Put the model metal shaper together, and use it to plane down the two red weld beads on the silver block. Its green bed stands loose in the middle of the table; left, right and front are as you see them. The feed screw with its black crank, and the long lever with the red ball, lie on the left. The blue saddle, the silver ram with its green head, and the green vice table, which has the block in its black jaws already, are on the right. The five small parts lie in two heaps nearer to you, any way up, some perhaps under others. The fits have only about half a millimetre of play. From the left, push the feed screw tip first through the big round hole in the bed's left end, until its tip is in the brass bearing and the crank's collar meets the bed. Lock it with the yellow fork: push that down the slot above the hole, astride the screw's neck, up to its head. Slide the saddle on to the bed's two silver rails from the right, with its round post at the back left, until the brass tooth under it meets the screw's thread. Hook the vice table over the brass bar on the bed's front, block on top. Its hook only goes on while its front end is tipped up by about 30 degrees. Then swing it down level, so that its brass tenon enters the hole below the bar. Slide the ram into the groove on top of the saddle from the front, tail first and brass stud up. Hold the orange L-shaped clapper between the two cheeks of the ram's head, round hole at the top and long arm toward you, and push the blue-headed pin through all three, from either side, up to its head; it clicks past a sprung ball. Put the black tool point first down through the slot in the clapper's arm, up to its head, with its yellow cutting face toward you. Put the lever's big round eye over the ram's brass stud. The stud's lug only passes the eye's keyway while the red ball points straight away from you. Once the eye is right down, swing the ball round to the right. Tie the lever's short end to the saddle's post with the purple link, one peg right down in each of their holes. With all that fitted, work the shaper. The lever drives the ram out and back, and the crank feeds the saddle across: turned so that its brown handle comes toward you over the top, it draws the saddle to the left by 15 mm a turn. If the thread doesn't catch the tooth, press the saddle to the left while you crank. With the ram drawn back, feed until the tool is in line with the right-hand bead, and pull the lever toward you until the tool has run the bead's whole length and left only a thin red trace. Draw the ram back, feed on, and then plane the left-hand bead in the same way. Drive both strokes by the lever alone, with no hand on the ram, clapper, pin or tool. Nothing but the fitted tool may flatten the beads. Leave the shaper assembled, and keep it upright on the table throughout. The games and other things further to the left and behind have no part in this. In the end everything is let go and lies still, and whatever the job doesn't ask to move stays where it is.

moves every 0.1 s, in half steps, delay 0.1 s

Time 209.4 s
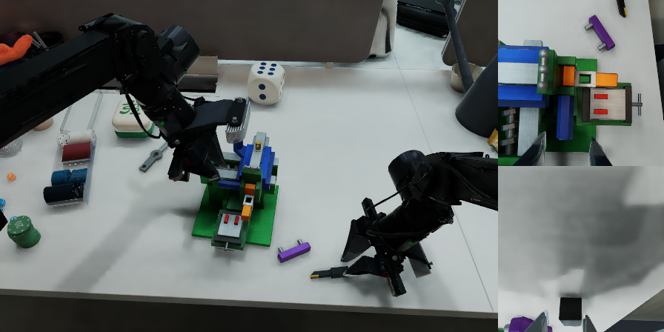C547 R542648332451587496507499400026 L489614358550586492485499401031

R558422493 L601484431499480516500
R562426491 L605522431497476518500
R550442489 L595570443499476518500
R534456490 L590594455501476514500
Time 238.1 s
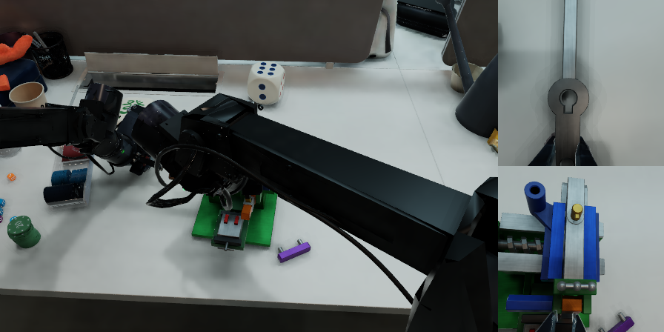C547 R500612354523575562597482485014 L445652397525585547588500452016

R506504500499500514490
R504502498499500516490
R506498498501500514490
R506496500501498514490
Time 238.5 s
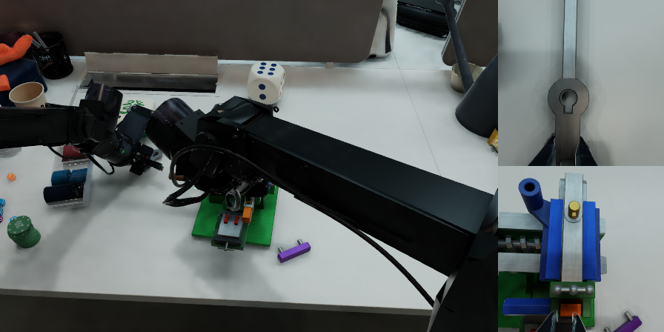C547 R501614355518577561598490484014 L445652397525585547588500452016

R506496500501498514490
R506496500501500514490
R504498500502500508490
R502500500
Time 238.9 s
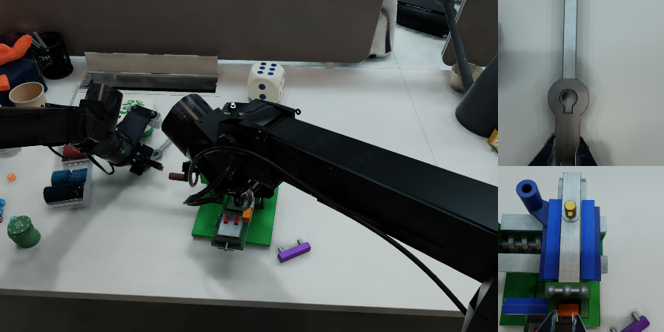C547 R502614355512578561599498484014 L445652397525585547588500452016

hold
hold
hold
hold
R502504500496500500490
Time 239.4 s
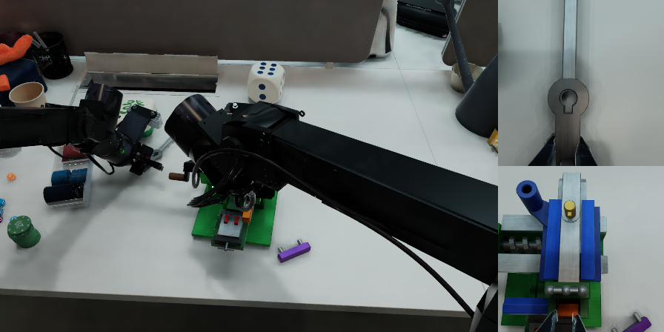C547 R502614354510578562599499484014 L445652397525585547588500452016

R502506502490500503490
R500510498496500496490
R496514494503500490490
R498516492510500494490
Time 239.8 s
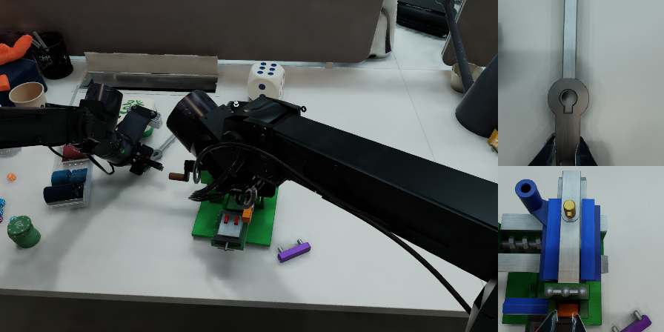C547 R502614355510578561599499484014 L445652397525585547588500452016

R504520494512500501490
R504524496501500510490
R506500510501502514490
R503488516498502508490
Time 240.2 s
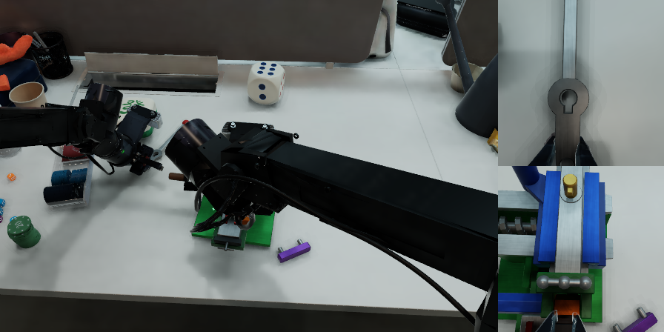C547 R502620352509579561599500486014 L445652397525585547588500452016

R501492516496502498490
R499496514503504490490
R499500510511504487490
R502502508518504493490
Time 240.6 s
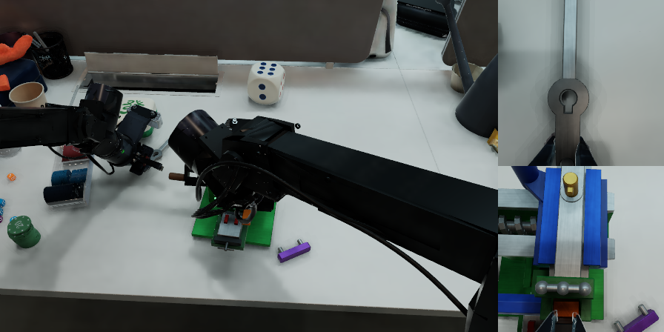C547 R502621352510580559599498486014 L445652397525585547588500452016

R502506506518502503490
R503506510506502508490
R503504512496502504490
R505504512
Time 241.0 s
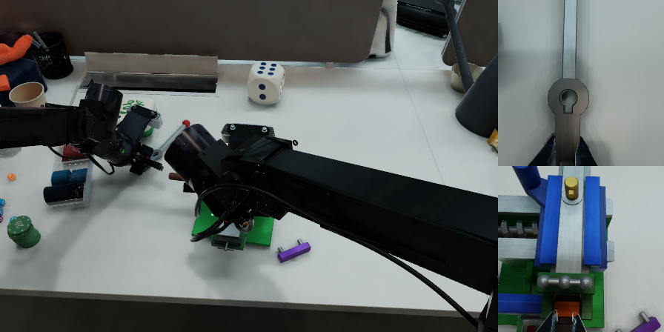C547 R502621352510576565599499485014 L445652397525585547588500452016

R503504510
R503504510
R503504510
R503504510
R503504510
R503504510
R503504510
R503504510
R503504510
R503504510
R503504510
R503504510
R503504510500502500514 L500478498
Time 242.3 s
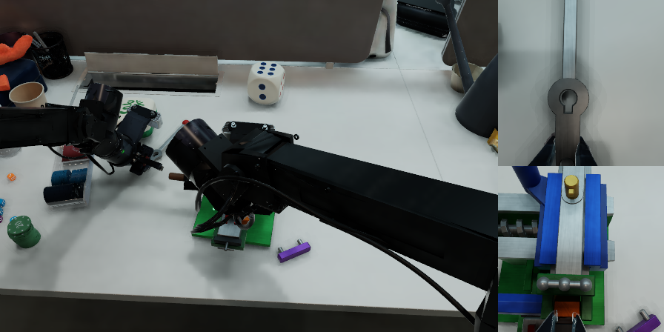C547 R502621352510578562599499486014 L445652397525585547588500452016

R503504510500502500507 L500456498
R504504510 L514434491500498500490
R503502510 L530418491504496498490
R500484496 L565406475504490498490
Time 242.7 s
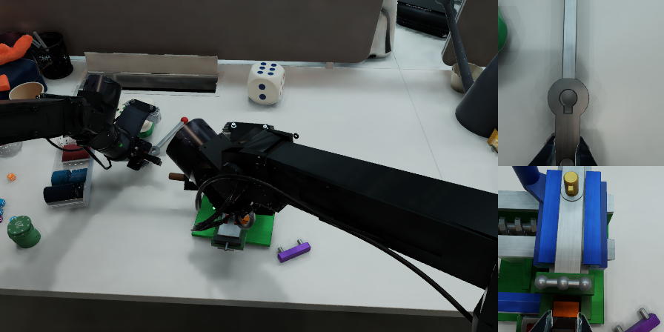C547 R502621352510578561599499486021 L445648396523586545588501453016

R497468480 L588400460502486496490
R502452464 L606400451500484496490
R510432457 L606404449500480496490
R550424457508502502500 L601414445500476496490
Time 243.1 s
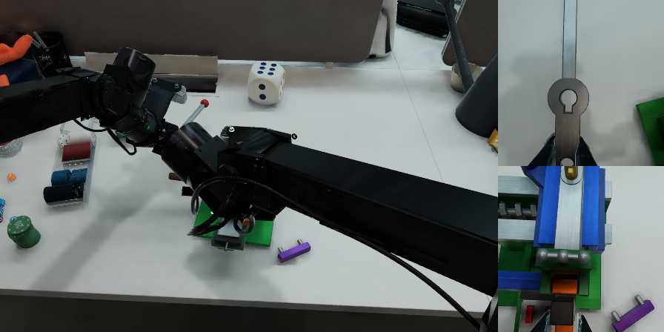C547 R502619348510580559599498487020 L463629389520586547591501459016

R588430458508502500500 L603418443498476496490
R614436456508502498500 L605424443498476496490
R616440456506502498500 L607434443498474498490
R596446461 L593460443496476500490
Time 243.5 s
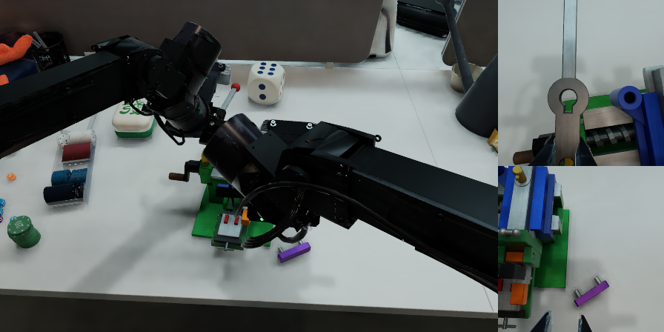C547 R517608339509579560599500486020 L485613378516585549595500470016

R579456470 L582472450496478500490
R555470477 L558484465498480500490
R541474486 L543492474500484500490
R522480493 L519512487500488500490
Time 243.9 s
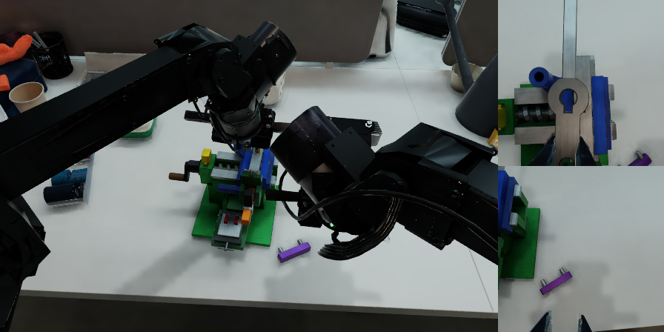C547 R530603333509579560599500485020 L502608369510587549598500480016

R512484499 L506524498502492500490
R508488502 L498524506
R506486502 L501510510506498498490
R506486502506500498500 L501492510506498496490
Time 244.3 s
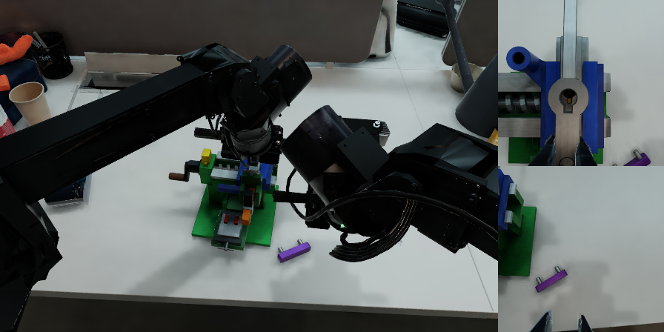C547 R532602332509579560599500486020 L503615367507588547598501483016

R506484502506500500500 L500484508506498498490
R506486504506502498500 L498486506
R504492504 L498486506
R502494502 L498490504
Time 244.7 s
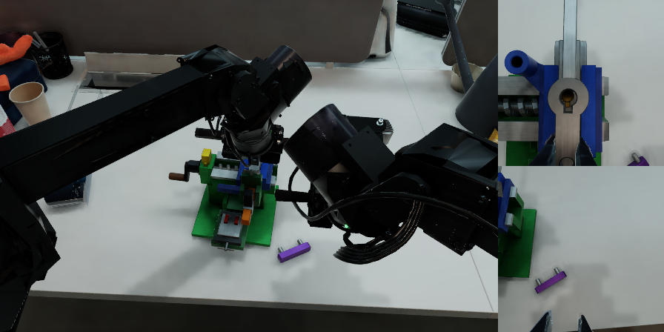C547 R532601332509578561599499486020 L504615368508587548599501483016

L498490504
L498492504
L498492504
L500492502
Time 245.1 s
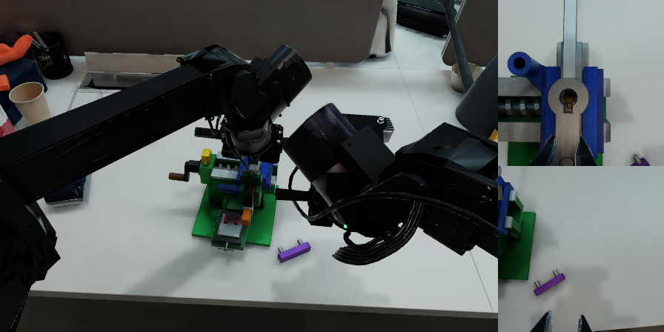C547 R532600332510578562599499486020 L504614368507587549599501483016

L500494502
L500496502
hold
hold
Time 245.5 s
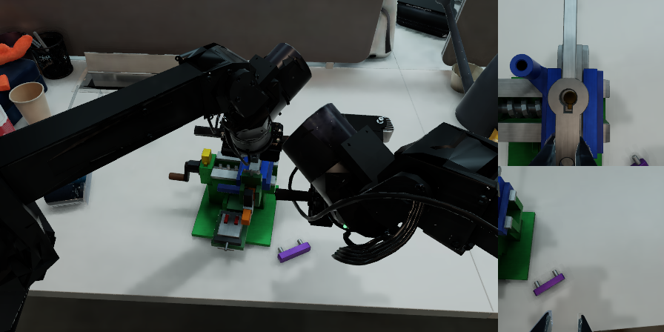C547 R532600332510578562599499486020 L504613368508587550599501484016

hold
L500502500
L498506498
L498508496
L498512498
L500512500
L500512500
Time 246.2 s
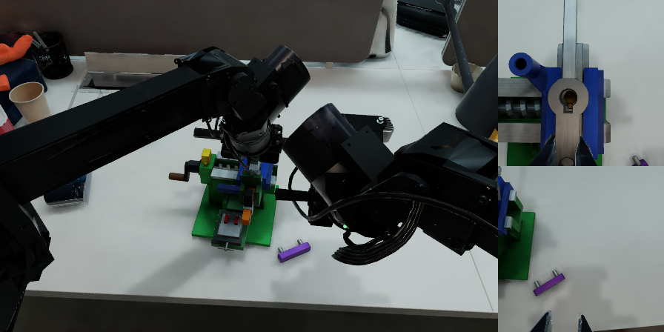C547 R532600332510578562599499486020 L503614368508586550599500484016

L500512500
L500512498
L500510500
L500510500
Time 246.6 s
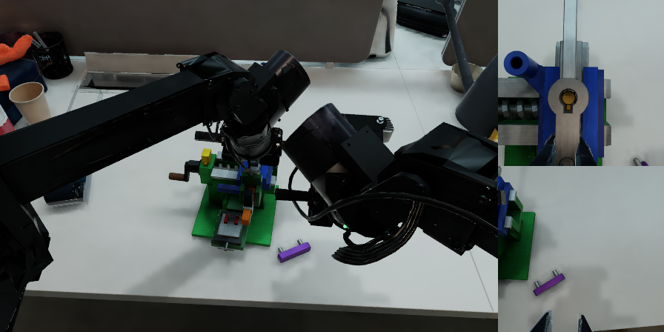C547 R532600332510578562599499486020 L504616368508586550599500484016

L500508498
L500508500
L500504500
hold
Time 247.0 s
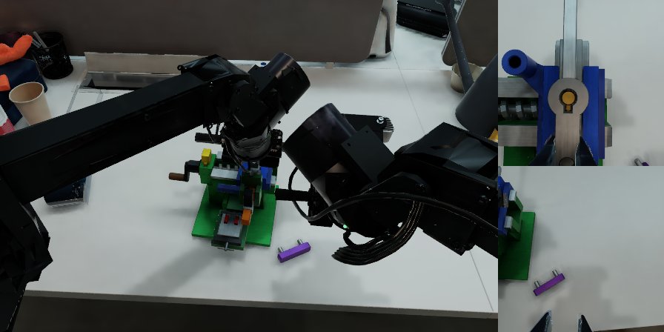C547 R532600332510578562599499486020 L504617368508586550599501484016

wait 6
L500508500
L500512500
L500514500
L500512500502500498490
L500506500
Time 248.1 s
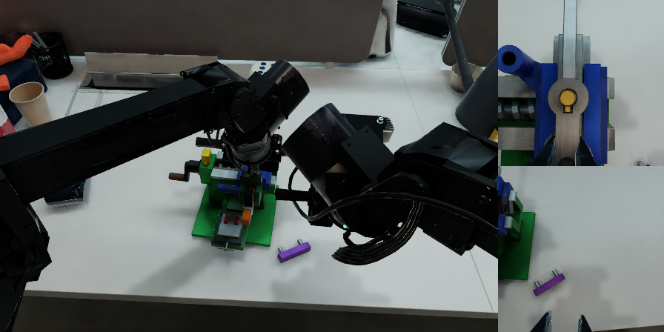C547 R532600332510578562599499486020 L503619368508586550599501484016

L500504500
hold
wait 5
L500504508500504500490
L501508518500506500490
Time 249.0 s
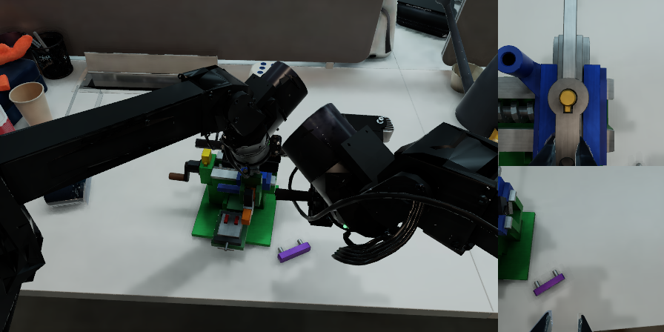C547 R532600332510578562599499486020 L504619368509586551599500484016

L501506516498522500490
L497506510498534502490
L492506504498542502490
L492506504500544502490
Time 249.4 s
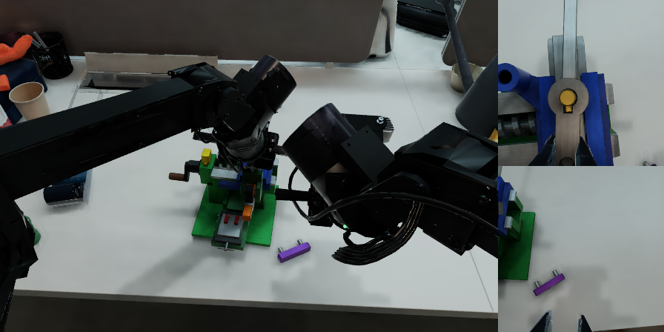C547 R532600332510578562599499486020 L503619370515586549596500471016

L492506504500546500490
L492506504500546502490
L494506506500546502490
L492508506500546504490
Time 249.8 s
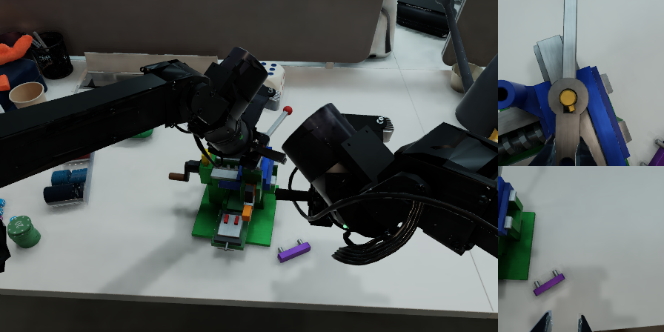C547 R532600332510578562599499486020 L501619371529586543584499446016

L494506506500544502490
L494506508500544502490
L494506508500544502490
L496506508500546502490
